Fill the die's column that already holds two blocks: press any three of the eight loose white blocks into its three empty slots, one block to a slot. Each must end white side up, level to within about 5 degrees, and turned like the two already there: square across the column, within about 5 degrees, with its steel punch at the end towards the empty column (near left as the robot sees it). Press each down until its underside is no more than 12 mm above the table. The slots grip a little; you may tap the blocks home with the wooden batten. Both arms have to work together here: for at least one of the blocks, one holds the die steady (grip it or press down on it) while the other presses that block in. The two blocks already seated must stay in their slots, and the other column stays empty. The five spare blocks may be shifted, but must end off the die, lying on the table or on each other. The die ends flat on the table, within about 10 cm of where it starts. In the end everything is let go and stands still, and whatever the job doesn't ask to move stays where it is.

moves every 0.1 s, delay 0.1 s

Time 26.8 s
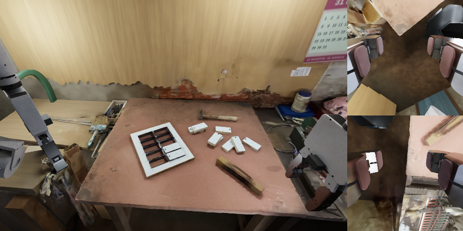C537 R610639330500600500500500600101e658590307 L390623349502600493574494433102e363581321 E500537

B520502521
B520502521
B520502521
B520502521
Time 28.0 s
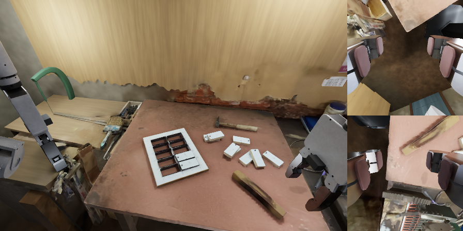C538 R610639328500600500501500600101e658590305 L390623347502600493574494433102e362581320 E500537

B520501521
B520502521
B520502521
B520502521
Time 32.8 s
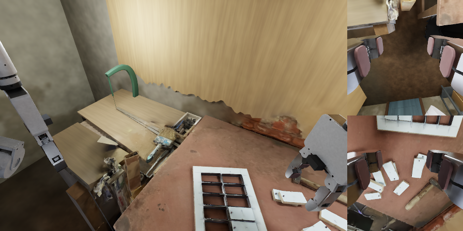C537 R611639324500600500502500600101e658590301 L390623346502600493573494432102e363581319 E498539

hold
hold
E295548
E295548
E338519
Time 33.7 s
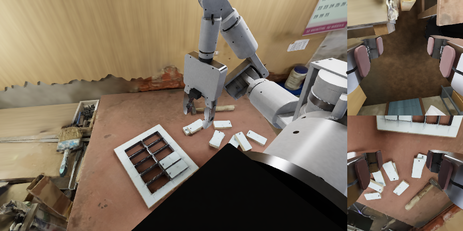C547 R529636374500600500436500577101e581587387 L349619245506600496600494497102e346578207 E459547

R511504501500505500500 L510504508501502499500
R523508502500510500500 L520508516502505498500
R538514504500516499495e533519491 L532513526503508497500e500503500
R549518505500520499495e545522487 L540517533504509497500e501503501
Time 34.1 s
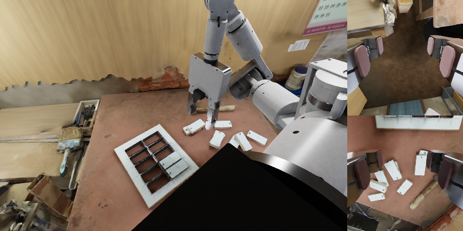C547 R537639375500600500447500585092e590590385 L357622253509600499599491490102e348580209 E459547

R554521505500522500500 L542519533504510498500
R558522506500524500500 L547520537505511497500
R559522506500525500494 L549520538505511496500
R560521506500525499500 L549520538505511497500e518515519
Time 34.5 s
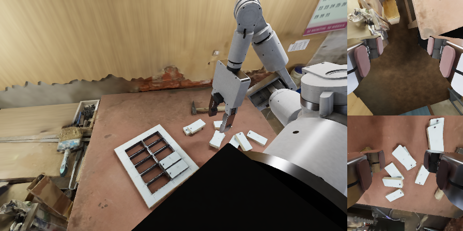C547 R560648377499600500479500598084e615596375 L376630268513599504596488474102e352585214 E459547

R561521505500524499500 L549520538505511497500
R559521504499523499500 L548520537505511497500
R562522504499524499494 L549521538505511497500
R561522504500525499500 L549520537505511498500
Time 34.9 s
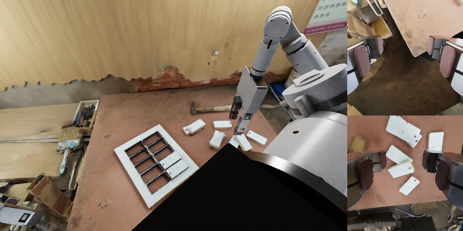C547 R584657380499600500515500599078e642597356 L396639285519598510590487458102e361592222 E459547

R561522502499525499500 L549520538506511498500
R558523501499524500500 L550520538506511497500
R556524502499524500494 L549521537506510498500
R555524502499524500500 L549520537506510498500
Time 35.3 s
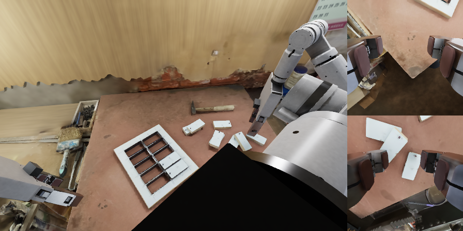C547 R609666384500600501549499587069e654602336 L417647302523596516582490443102e370597229 E459547

R539527500499517500507 L550520537506511498500
R524530499499510500500 L549520538506510499500
R510527499499504500500 L549521537506510499500
R502523498500501500505 L549520537507511498500e520503512
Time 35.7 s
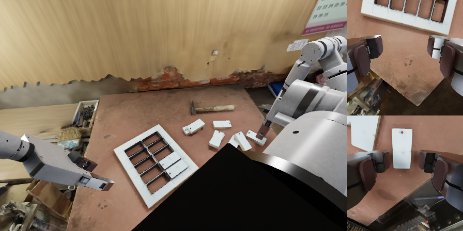C547 R622678384501600500564499577075e655608325 L438656319528594521571494430102e380601235 E459547

R500512499e502501492 L544518533506509499500e518502510
R500503498e504496497 L540518531506508500500
L531513523504507499500
L521508515502504499500
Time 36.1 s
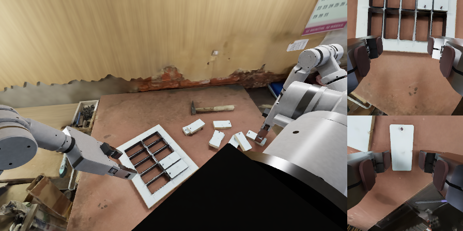C547 R621681383501600500564500577075e655610322 L454663332532591525561499421102e387602239 E459547

L511503508
L502500502
L500500500
hold
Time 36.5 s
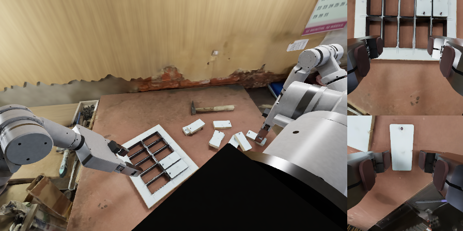C547 R621681383501600500564500577073e655610322 L457664334533591526561500421102e390602240 E459547

hold
hold
hold
hold
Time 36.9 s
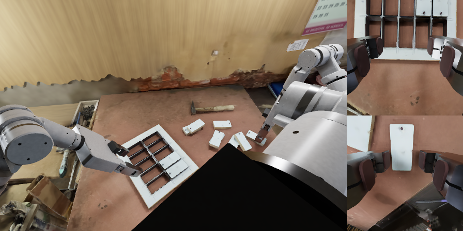C547 R621681383501600500564500577073e655610322 L457664334533591526561500421102e390602240 E459547

hold
hold
hold
R497502499
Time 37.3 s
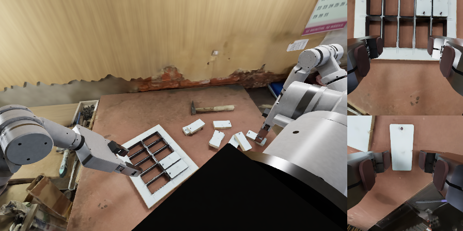C547 R621681383501600500564500577073e655610322 L457664334533591526561500421102e390602240 E459547

R495504499
R495505499
R497506498
R498507499
